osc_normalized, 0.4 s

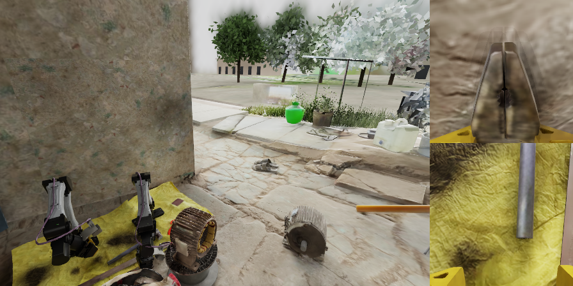R 174 -136 142, -10 61 -78, 99 14 -1, 49. L 335 23 15, 8 -28 -96, 99 -7 10, 24. Camera 1119 -184 948, -71 61 -34, 65 76 0

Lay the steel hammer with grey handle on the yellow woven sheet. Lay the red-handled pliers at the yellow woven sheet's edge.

[0.007, 0.002, 0.000, 0.002, -0.007, -0.004, -0.04, -0.001, 0.004, -0.010, 0.013, -0.003, 0.003, 1.00]
